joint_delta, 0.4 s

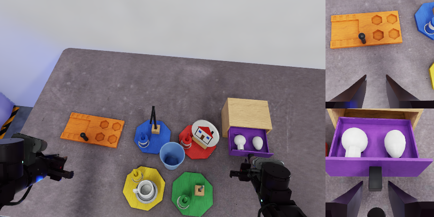R joints 7 85 39 6 5 3, 391 -273 75, 76 0 -65, 1 -100 1, 34. L joints 6 67 63 -53 8 12, 296 314 199, 57 -8 -82, -14 -99 0, 25. Camera 152 -4 782, 51 7 -86, 12 -99 -1

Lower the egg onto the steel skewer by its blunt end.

R498474502481496501501 L500500500500500500501
